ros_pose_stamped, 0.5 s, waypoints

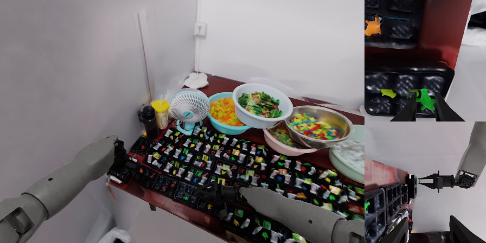R 501 -22 112, 2 100 -1, 1 1 100, 46. L 622 354 75, 2 8 -100, -94 34 1, 20. Base. Camera 157 58 873, 72 0 -70, 0 -100 1
right_pose: {position: {x: 0.5011, y: -0.0225, z: 0.1118}, orientation: {x: 0.011, y: 0.711, z: 0.703, w: 0.005}}
right_gripper: {position: 0.0458}
left_pose: {position: {x: 0.6219, y: 0.3543, z: 0.0749}, orientation: {x: -0.574, y: 0.818, z: 0.028, w: 0.034}}
left_gripper: {position: 0.0200}
base: {forward: 0.0000, left: 0.0000, turn_left: 0.000}

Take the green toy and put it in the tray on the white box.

right_pose: {position: {x: 0.5061, y: -0.0227, z: 0.1161}, orientation: {x: 0.012, y: 0.708, z: 0.706, w: 0.010}}
right_gripper: {position: 0.0459}
left_pose: {position: {x: 0.6231, y: 0.3558, z: 0.0667}, orientation: {x: -0.574, y: 0.817, z: 0.034, w: 0.038}}
left_gripper: {position: 0.0138}
